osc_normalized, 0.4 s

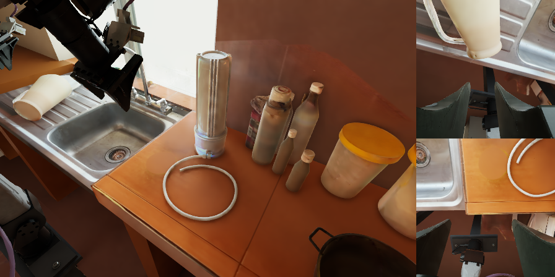R 272 -279 264, 48 -2 -88, -3 -100 1, 87. L 277 375 188, 26 4 -96, 32 -95 5, 34. Camera 28 -679 501, 66 39 -64, 53 -84 4

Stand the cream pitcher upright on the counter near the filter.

[0.000, 0.000, 0.000, 0.000, 0.000, 0.000, -1.00, -0.011, 0.232, -0.189, -0.049, 0.103, 0.176, 0.22]
